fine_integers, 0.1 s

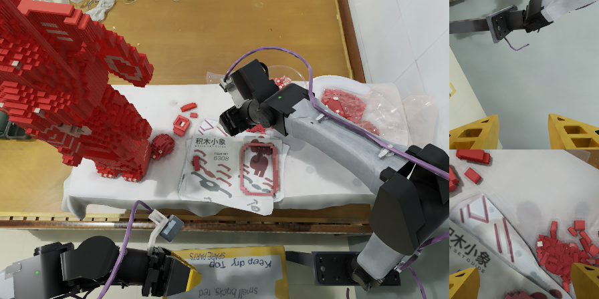R 381 -25 104, 37 29 -88, 58 -81 -2, 64. L 5 72 196, -15 -93 -32, -14 -30 94, 35. Camera 61 15 747, 33 0 -94, 0 -100 0
38076,-2472,10436,-27590,-8817,-6768,6446,482,7167,19610,18848,-2396,-454,3502

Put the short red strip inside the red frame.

43096,5603,11791,-27185,-5422,-9273,6970,486,7166,19603,18853,-2389,-443,3554
